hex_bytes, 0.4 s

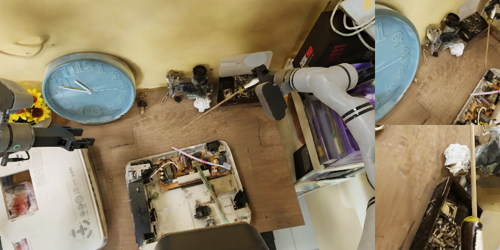R 208 844 458, -31 84 45, -48 -55 69, 35. L -250 709 232, 54 80 26, 75 -32 -59, 43. Camera 962, 0 94 35, 100 0 0

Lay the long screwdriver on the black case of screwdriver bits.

7757F0832800800800FFF8067FE7F580080080050A
